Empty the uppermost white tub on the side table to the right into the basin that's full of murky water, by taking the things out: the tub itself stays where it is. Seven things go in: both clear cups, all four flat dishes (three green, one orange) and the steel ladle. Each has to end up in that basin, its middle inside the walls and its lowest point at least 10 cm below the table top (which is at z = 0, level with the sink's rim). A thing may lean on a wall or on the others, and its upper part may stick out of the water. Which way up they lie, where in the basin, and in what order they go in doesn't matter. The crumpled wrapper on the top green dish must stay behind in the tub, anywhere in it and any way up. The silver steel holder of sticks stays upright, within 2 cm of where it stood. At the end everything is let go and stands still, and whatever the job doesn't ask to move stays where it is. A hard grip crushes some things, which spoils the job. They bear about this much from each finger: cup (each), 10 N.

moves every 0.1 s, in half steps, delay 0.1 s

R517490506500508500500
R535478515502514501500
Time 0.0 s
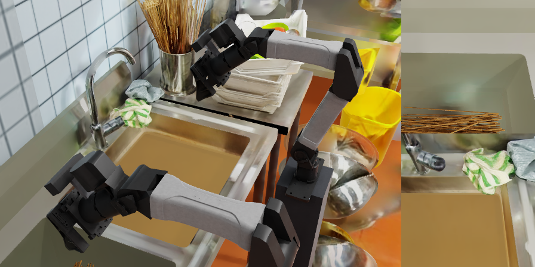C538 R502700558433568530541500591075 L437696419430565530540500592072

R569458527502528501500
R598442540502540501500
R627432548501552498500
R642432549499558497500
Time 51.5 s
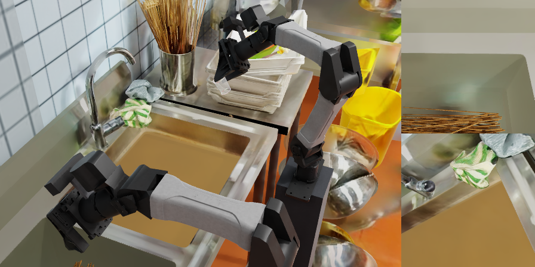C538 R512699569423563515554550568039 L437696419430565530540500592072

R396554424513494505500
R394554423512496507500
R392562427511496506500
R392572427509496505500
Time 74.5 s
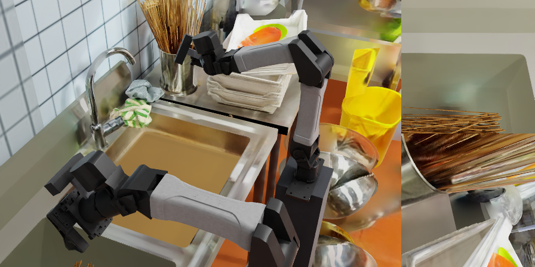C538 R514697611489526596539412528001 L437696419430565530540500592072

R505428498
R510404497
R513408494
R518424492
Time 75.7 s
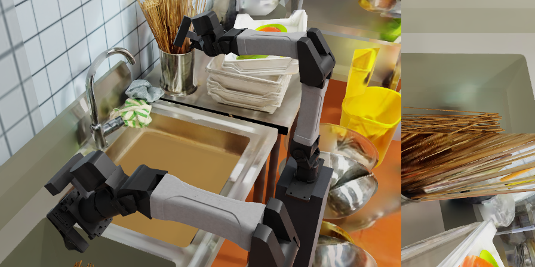C538 R514682611489528595537412530001 L437696419430565530540500592072

R505490498
R502496501
hold
hold
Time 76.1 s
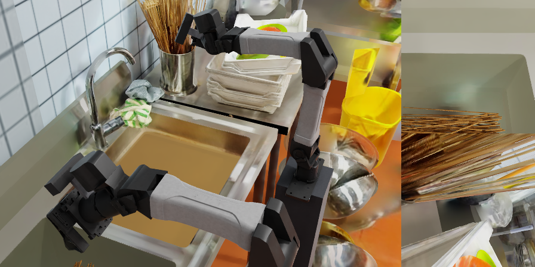C538 R515680610489527596539413529001 L437696419430565530540500592072

R492496482501500498499
R482490462499498497499
R465488426495496496499
R449488394492492493499
R438514371489490490499
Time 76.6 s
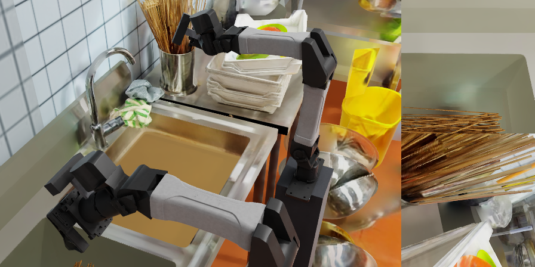C538 R511678604487527595539413530001 L437696419430565530540500592072

R441544364486490484499
R443590371487492478499
R444622380486492474499
R447644394486494474499
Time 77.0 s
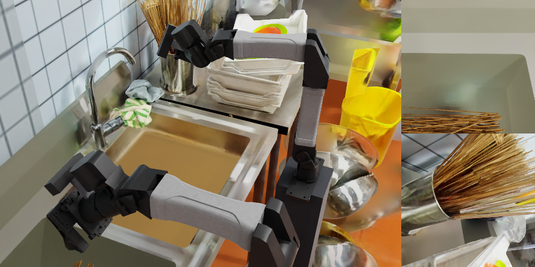C538 R498680582478531592535414538001 L437696419430565530540500592072

R452652404487494476499
R457658414490494480499
R456666420492492480499
R455672431494492481499
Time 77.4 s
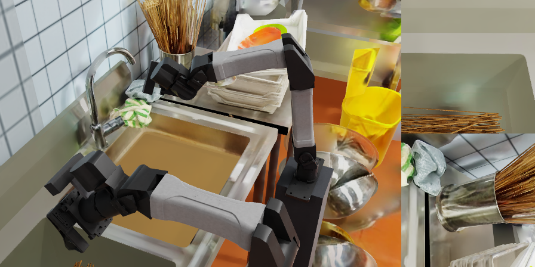C538 R488700566475539588526415545001 L437696419430565530540500592072

R450672437495492485499
R446674449493492489499
R446676455494492494499
R445678465493492495499
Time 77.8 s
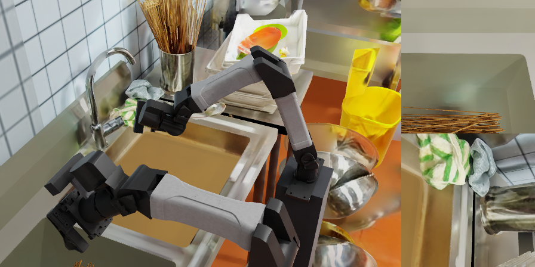C538 R481724558475544586516414548001 L437696419430565530540500592072

R445684469493492495499
R444686478491492497499
R442684483490490498499
R436676488491490501499
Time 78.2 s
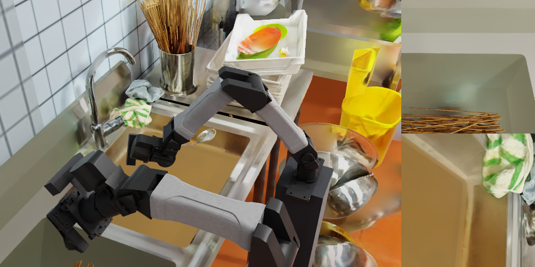C538 R474751555475546585511414550001 L437696419430565530540500592072

R432672493492490504499
R437662496493490502499
R448654498494490500499
R460634500495492496499
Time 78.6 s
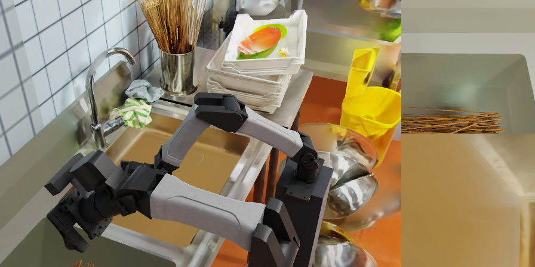C538 R464777554472548583511415552001 L437696419430565530540500592072

R467618503495492496499
R477602504496494494499
R483592505496494492499
R490582503497494490499
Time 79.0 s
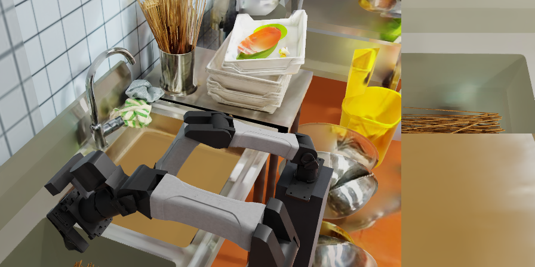C538 R457792554470548582512416553001 L437696419430565530540500592072

R497578501497494490499
R506566502498494489499
R510558502498494489499
R513546500498496489499
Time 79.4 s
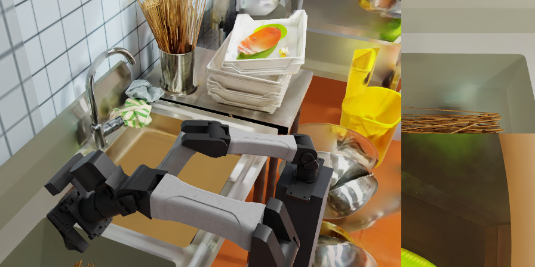C538 R454799554469548582512417554001 L437696419430565530540500592072

R515538501498496489499
R515534501498496489499
R519536500498496489499
R521536501498496489499
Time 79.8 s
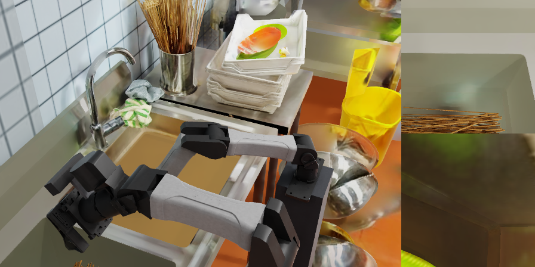C538 R454800554468548582512417554001 L437696419430565530540500592072

R519536500498496489499
R519534500498496489499
R516526502499498491499
R508512501
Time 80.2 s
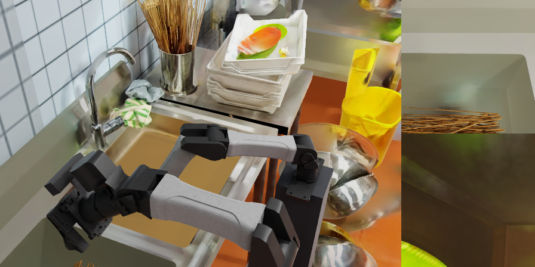C538 R455804554469550581508417555001 L437696419430565530540500592072

R502502501
hold
hold
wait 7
R500496500500500500527
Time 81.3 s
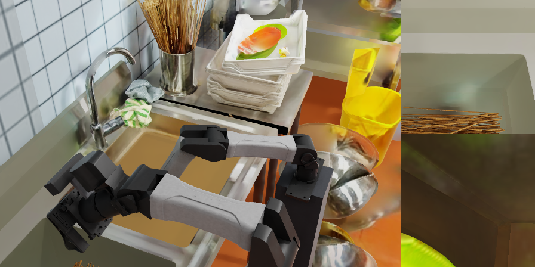C538 R456805555470551581507417555001 L437696419430565530540500592072

R500496500500500500527
R498496499500500500522
hold
hold
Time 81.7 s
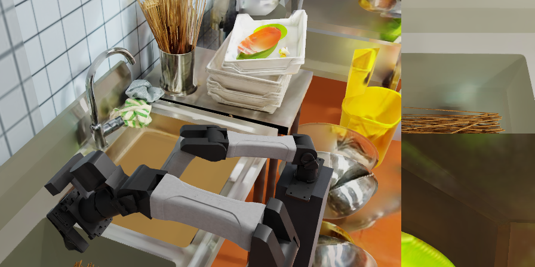C538 R456805555470551581506417555029 L437696419430565530540500592072

R498496499
R496496499
R498482482
R498468465
R509432458497506508500
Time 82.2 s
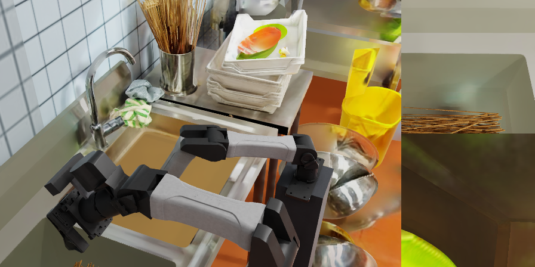C538 R457805555471551581505417555029 L437696419430565530540500592072

R515392452495512515500
R526346465494520528500
R533322484492528540500
R549320501493534544500
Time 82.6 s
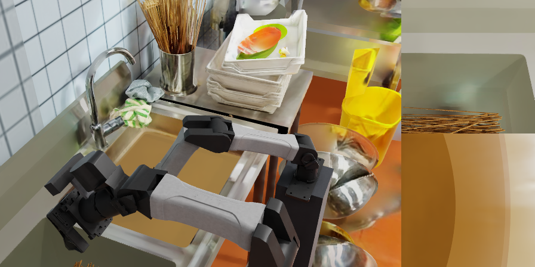C538 R461791549473553580510419557029 L437696419430565530540500592072

R557330506493536544500
R566342511491538543500
R575348516489538541500
R583350524489540541500
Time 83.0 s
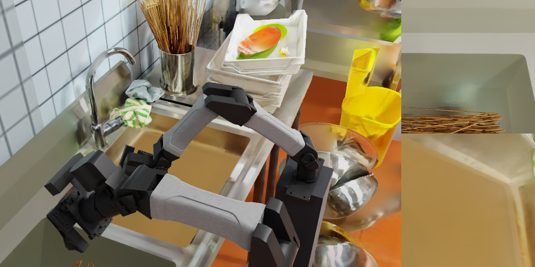C538 R468763549474551582536427558029 L437696419430565530540500592072

R586350527489542541500
R592354529489544543500
R597360531488544545500
R606368536488546545500
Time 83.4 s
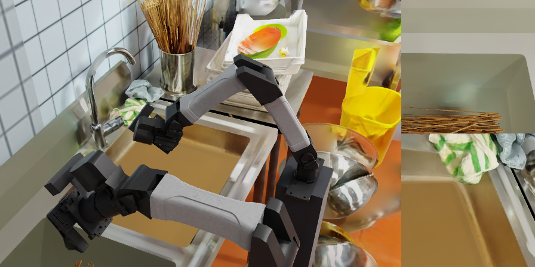C538 R478737553478551583563442552029 L437696419430565530540500592072

R609372540487548546500
R612378543487548548500
R614384543484548550500
R614388543483548551500
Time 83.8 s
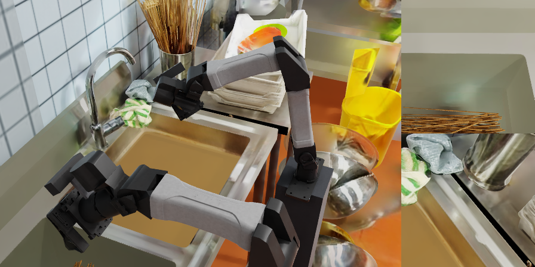C538 R492714561484551585586465537029 L437696419430565530540500592072

R613390541481548553500
R605388540480546555500
R599384538479546558500
R599388544479544558500
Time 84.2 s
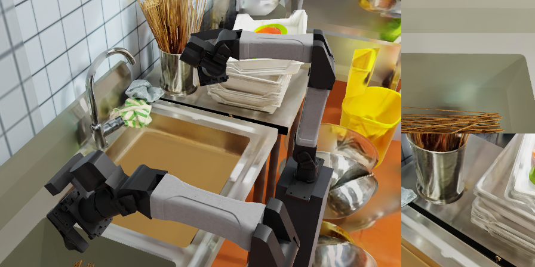C538 R510693570492553585599493514029 L437696419430565530540500592072

R599396549479544558500
R599412561476544559500
R594424570476544559500
R585440584474542561500
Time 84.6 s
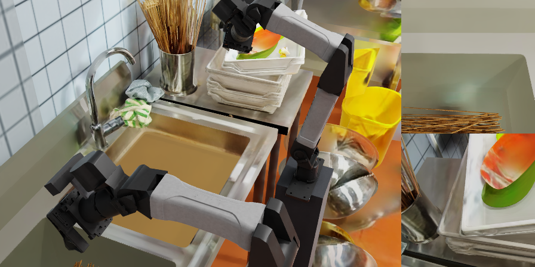C538 R528674583499556583596525484029 L437696419430565530540500592072

R573454592473536563500
R559474607474532561500
R544494618474528561500
R526508611473522556500
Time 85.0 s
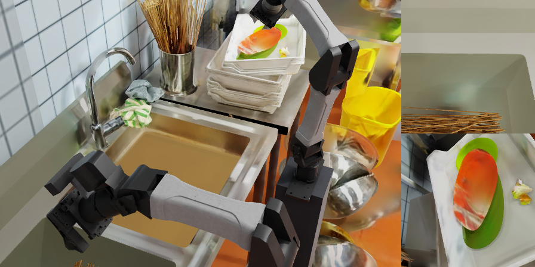C538 R547664602505563578575549455029 L437696419430565530540500592072

R518512604476520553500
R504508576482514544500
R500504553486510538500
R492502523490504526500
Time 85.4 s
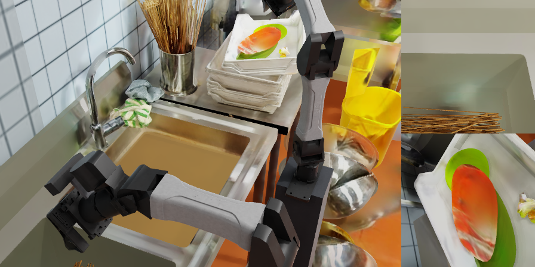C538 R555665620502571571555559440029 L437696419430565530540500592072

R487500506494500517500
R486502497496500511500
R488504498497500508500
R490504498495500507500
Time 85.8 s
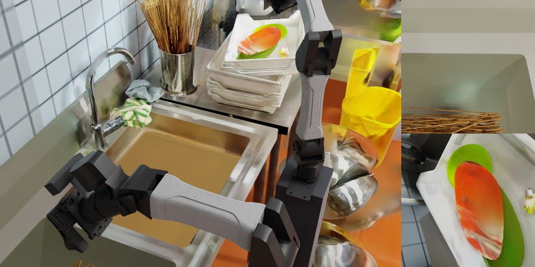C538 R555665622498572570550561439029 L437696419430565530540500592072

R490506498496500505500
R492504499
R495504502
R497504501
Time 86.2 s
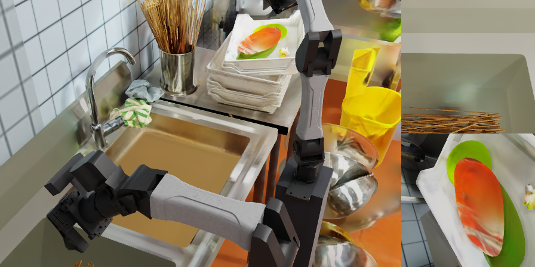C538 R554665622496573569548562438029 L437696419430565530540500592072

hold
hold
hold
R505518510505500498500
R510536520508500496500
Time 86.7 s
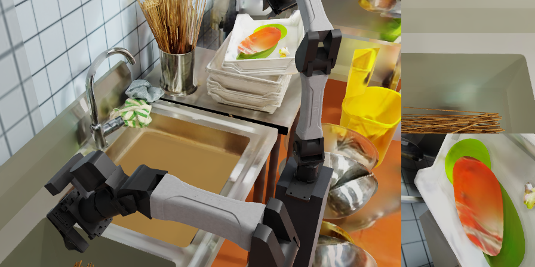C538 R554666622496573568548561437029 L437696419430565530540500592072

R518570538515498493500
R524576558528498493500
R528576574539498491500
R527564589548496492500
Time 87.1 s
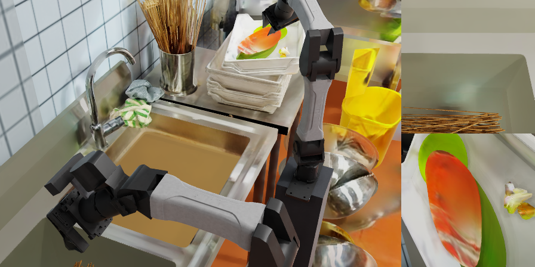C538 R556684624498576565550557434029 L437696419430565530540500592072

R517544589548496492500
R511532583545496493500
R503512569538498495500
R500512558531498496500
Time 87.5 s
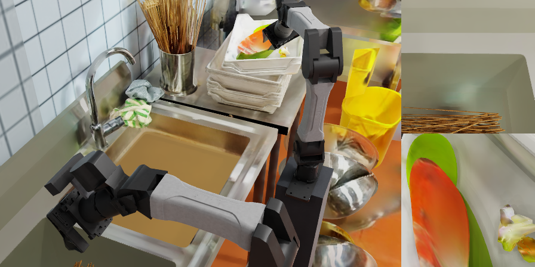C538 R558700633499569572552562442029 L437696419430565530540500592072

R501512545523500496500
R500524536517500495500
R499530532510500495500
R497532531506500494500
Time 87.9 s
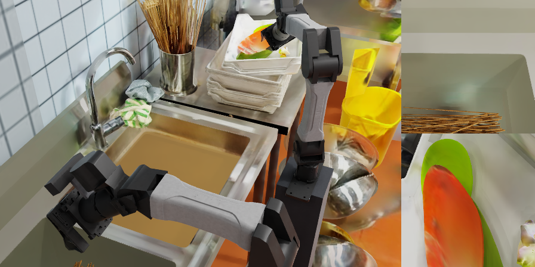C538 R557702638498562578552568448028 L437696419430565530540500592072

R497526531506502496500
R496522528506502496500
R493514525506502496500
R490508526506502496500
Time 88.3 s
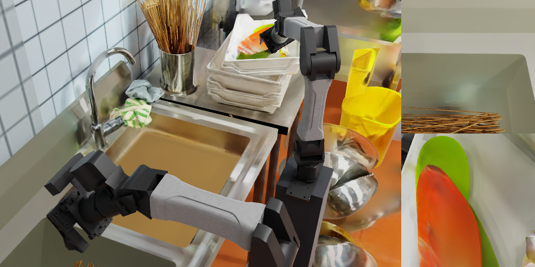C538 R557706642498562579552568448028 L437696419430565530540500592072

R489502526506500496500
R488498528506502496500
R492496523506502496500
R495496515506502496500
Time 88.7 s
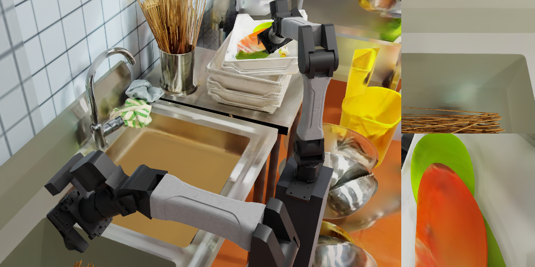C538 R555707644499562579553567448028 L437696419430565530540500592072

R497496509
R497496509
R497496509
R497496509
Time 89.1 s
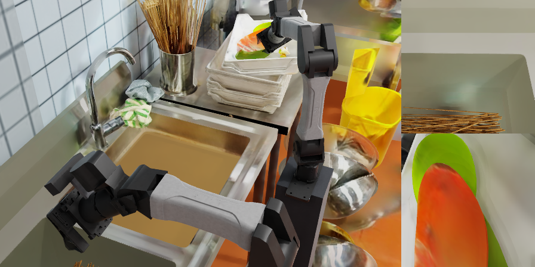C538 R555707645499561579553567448028 L437696419430565530540500592072

R498496510
R500496506
R501496504
hold
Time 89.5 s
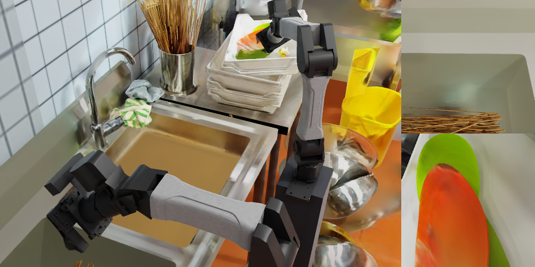C538 R554707646500560580553568449028 L437696419430565530540500592072

hold
hold
hold
R500500500500500500471
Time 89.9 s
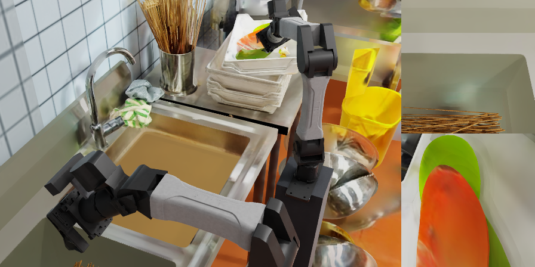C538 R555707646500560580553568449028 L437696419430565530540500592072

R500500500500500500471
R498500499500498500486
R494504494497496501491
R491508490495494502491
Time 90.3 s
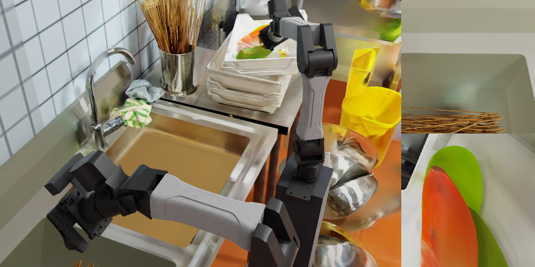C538 R556706647503558581552568449009 L437696419430565530540500592072

R493508491495494502492
R493492491495494502492
R493478491495494502492
R495450490495494502492
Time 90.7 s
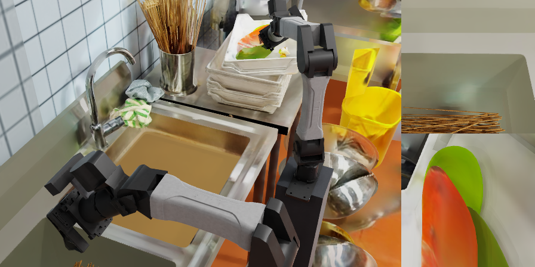C538 R556705647503558581552568449008 L437696419430565530540500592072

R497430486496496501493
R502426484494498500500
R512424485
R515438488
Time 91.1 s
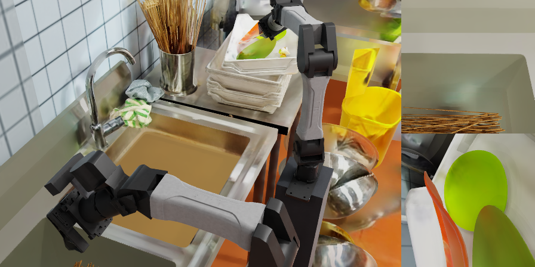C538 R554694646498559581553569451002 L437696419430565530540500592072

R516458491497506497498
R517486493495506496498
R518500496495506496498
R517502500497506497498
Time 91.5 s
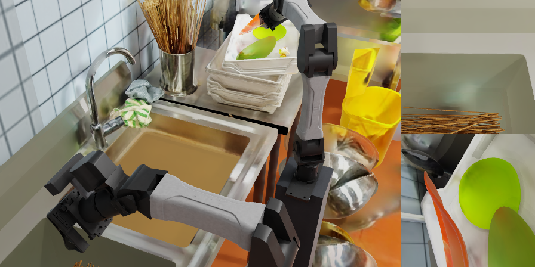C538 R554687645498559580554569451002 L437696419430565530540500592072

R516496504501506498498
R517488506503508497498
R516486508505508498498
R516486508505508498498
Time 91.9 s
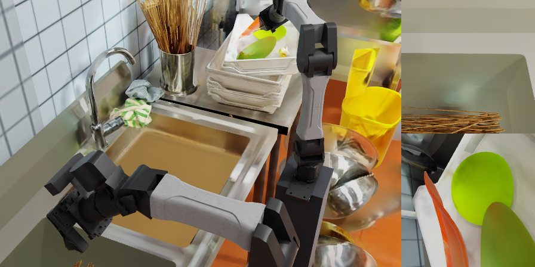C538 R554688644497562579554567449002 L437696419430565530540500592072

R514488507505506498498
R511490506504506499498
R507492505
R503492503
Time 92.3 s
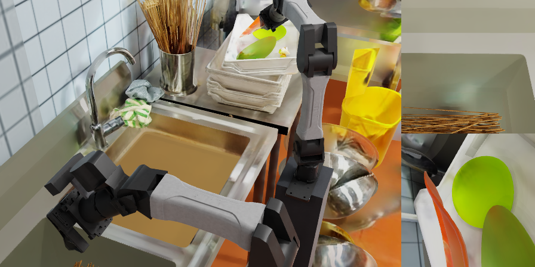C538 R554688644499561579554567449002 L437696419430565530540500592072

R502492505
R501492504
R499492504
R499494502
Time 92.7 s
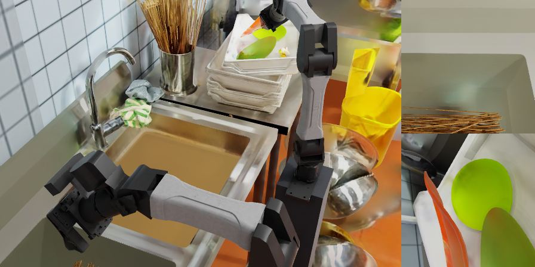C538 R555687645500561579554567449002 L437696419430565530540500592072

R499494502
R500496500
hold
hold
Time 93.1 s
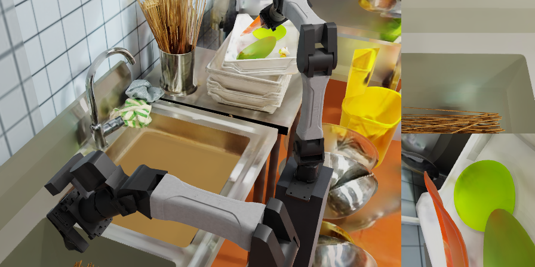C538 R555687645500560580553568450002 L437696419430565530540500592072

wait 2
R494486481
R490472464500498500498
R478456426497490501498
R471442392496484501498
R453448353489468502498
R443468328482454502498
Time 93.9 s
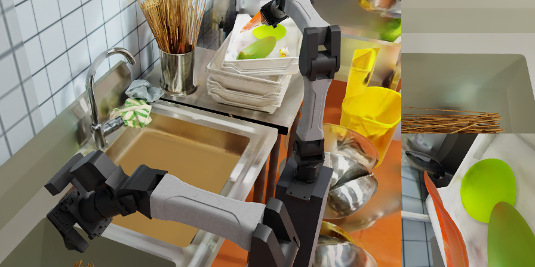C538 R553679637497558582554570453002 L437696419430565530540500592072

R434504317473442503498
R427540314468436501498
R412574321464432500498
R401592328464430500498
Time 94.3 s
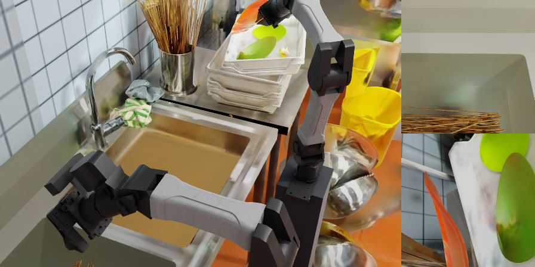C538 R544670613476558578560572465002 L437696419430565530540500592072

R391604342466432500498
R389604354470434502498
R388606368474440501498
R389602383481444506498
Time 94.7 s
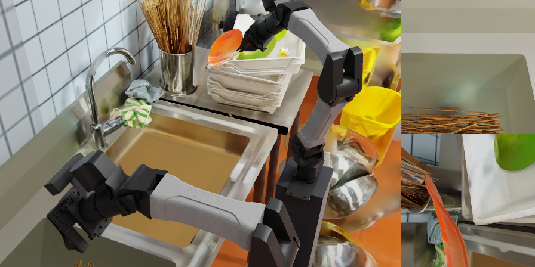C538 R528684589453568556570567476002 L437696419430565530540500592072

R387600395485448507498
R386596403488452510498
R384594409487454512498
R382598415487456512498
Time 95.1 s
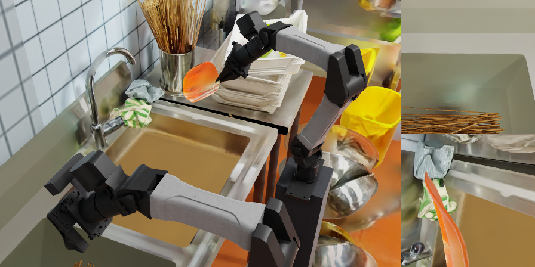C538 R511701572440572535574566490002 L437696419430565530540500592072

R385610418485456512498
R390618417485458512498
R399624421487460512498
R405626423489460513498
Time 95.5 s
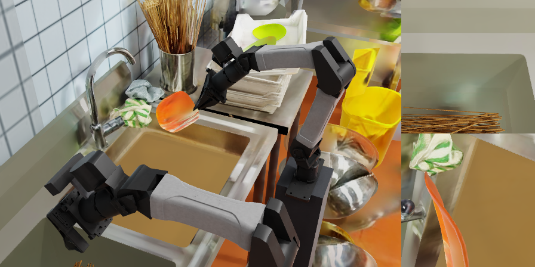C538 R494719559433572516573568502002 L437696419430565530540500592072

R413630428489462513498
R419634430490462516498
R430640436490464516498
R438644437490466516498
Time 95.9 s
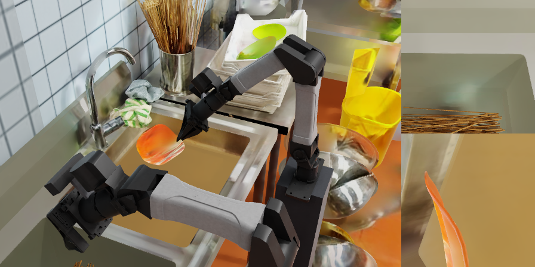C538 R481742549430572499571569510002 L437696419430565530540500592072

R446646442493468514498
R454646445495468515498
R460636452496470516498
R458620457498472518498
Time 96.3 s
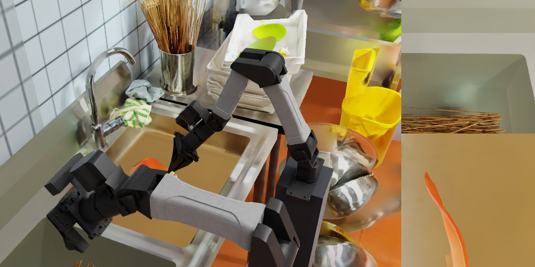C538 R475770542431571486570570513002 L437696419430565530540500592072

R457594465500474519498
R459578466500476519498
R470564466499478515498
R481562465498478510498
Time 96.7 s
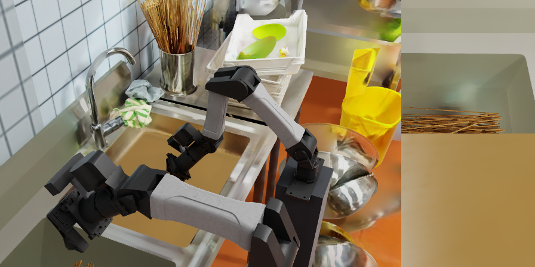C538 R469787539429567480565574518002 L437696419430565530540500592072

R493558466496480505498
R500556466495482502498
R508544467496484501498
R512536468496486501498
